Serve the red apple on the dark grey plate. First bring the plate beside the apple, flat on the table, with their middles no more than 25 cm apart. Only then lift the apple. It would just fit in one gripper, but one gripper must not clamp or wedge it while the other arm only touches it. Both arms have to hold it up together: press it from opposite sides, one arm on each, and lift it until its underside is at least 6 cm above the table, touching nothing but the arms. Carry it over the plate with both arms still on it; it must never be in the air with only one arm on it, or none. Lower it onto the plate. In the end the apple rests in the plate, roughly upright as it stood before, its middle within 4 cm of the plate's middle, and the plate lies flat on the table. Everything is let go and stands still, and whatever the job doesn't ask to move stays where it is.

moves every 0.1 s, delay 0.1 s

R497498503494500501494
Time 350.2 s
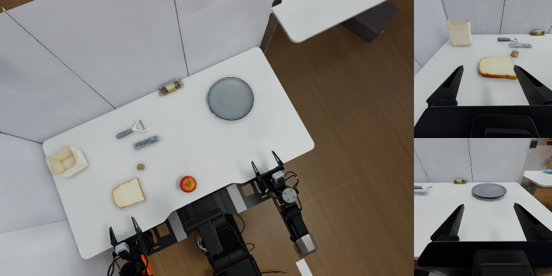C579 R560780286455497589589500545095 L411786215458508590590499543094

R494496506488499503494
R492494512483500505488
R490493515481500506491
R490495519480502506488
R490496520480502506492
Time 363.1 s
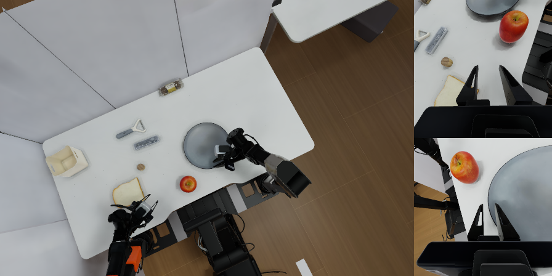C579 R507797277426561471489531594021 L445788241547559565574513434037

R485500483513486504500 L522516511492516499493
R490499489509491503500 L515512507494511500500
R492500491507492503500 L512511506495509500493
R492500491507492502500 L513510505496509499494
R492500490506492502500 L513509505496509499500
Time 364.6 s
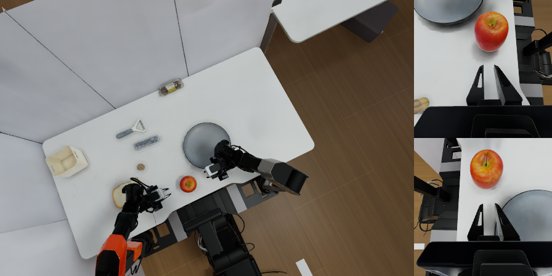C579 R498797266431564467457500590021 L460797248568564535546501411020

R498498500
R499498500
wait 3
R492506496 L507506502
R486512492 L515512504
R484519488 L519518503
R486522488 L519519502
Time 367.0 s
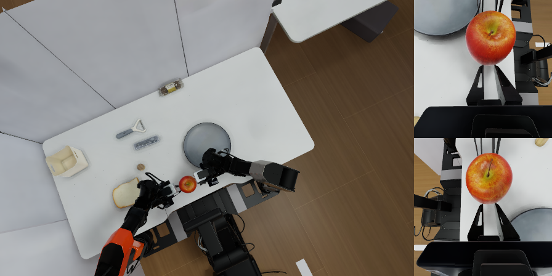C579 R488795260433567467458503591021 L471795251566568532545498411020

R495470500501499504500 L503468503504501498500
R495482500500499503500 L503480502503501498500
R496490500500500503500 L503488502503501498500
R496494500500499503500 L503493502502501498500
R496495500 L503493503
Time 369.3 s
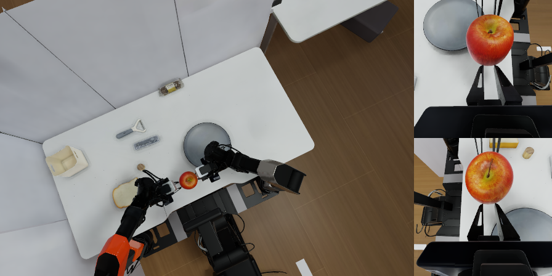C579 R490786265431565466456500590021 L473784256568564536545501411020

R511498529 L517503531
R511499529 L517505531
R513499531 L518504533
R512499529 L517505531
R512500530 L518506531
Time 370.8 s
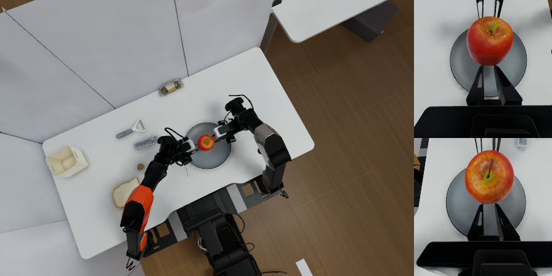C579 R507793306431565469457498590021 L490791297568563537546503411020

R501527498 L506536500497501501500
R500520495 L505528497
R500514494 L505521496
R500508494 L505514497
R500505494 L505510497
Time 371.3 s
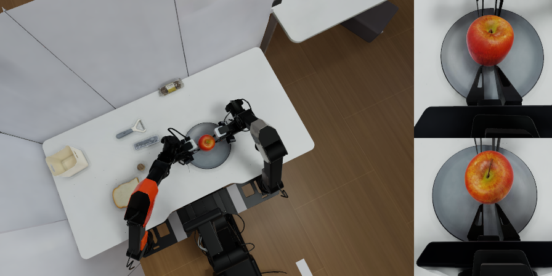C579 R507804308431565468457499591021 L490802298568564536546502411020

R501503494 L504508496
R501502496 L503507496
R505502497 L499506494
R508502498 L496505492
R514497501498501499511 L489500491498500501511
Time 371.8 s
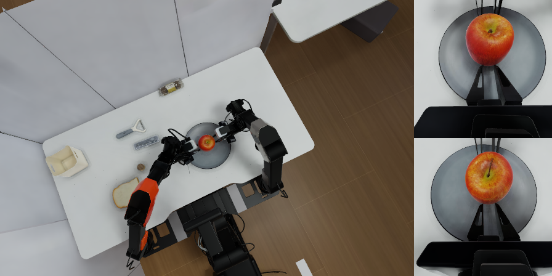C579 R508804308430564468456497590021 L491804298569563536545502411020

R519494504498501498511 L482495490498499501511
R522482508498501499529 L477481490499499501530
R523472509498501499523 L473471490499498501524
R521467509498502499538 L476464491500498501540
R518466508499502499527 L479461493501498500528
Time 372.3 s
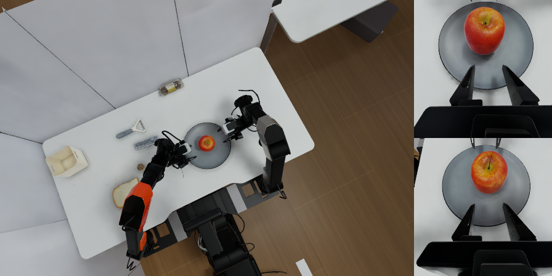C579 R516797311430564467456499590058 L484798293569565533544499410057

R514474505499501499530 L484470495500499500531
R510482503499501499517 L487480496500499501518
R506492500498501499509 L492491498499499501509
R504498499 L494499498
R503501497 L495503499
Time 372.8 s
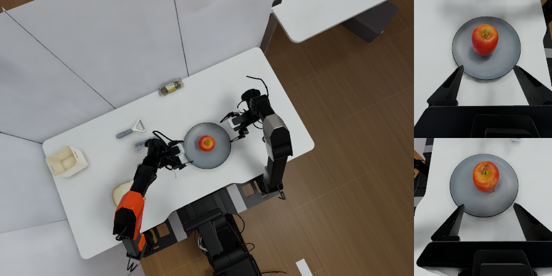C579 R520787313430564468457498590093 L480786291569563534544501410093

R503501497 L495504499
R503501497 L496504499
R503501497 L496504498
R502501498 L497503499
L498501500
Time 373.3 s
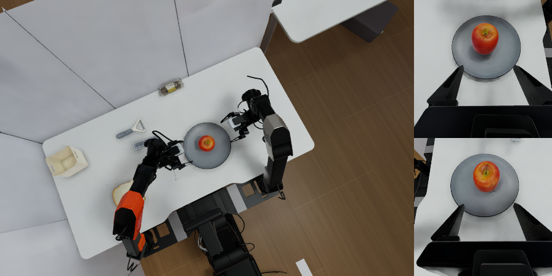C579 R520787313430564468457499590094 L479786291569564534544501410093

hold
hold
hold
hold
hold
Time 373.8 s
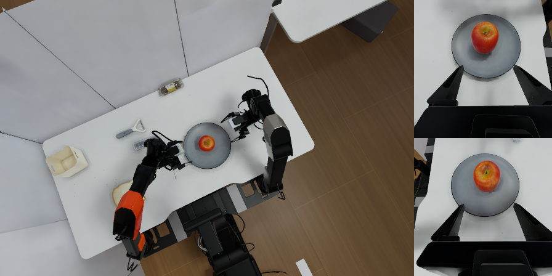C579 R520787313430564467457499590094 L479786291569564534544500410093

hold
hold
hold
hold
hold
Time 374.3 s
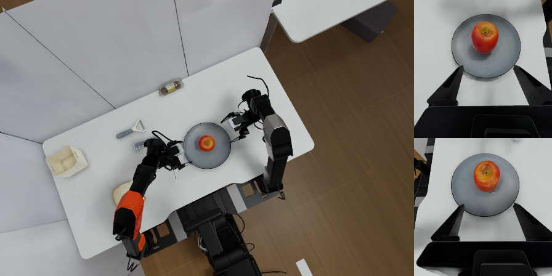C579 R520787313430564467457500590094 L479786291569564534544500410093

hold
hold
hold
hold
hold
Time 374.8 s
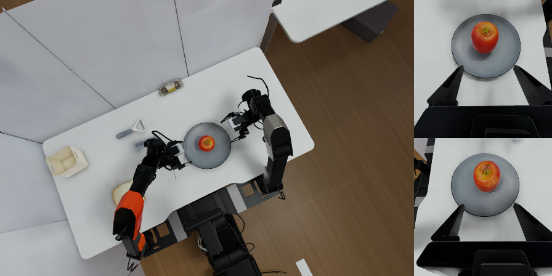C579 R520787313430564467457500590094 L479786291569564534544500410093

done
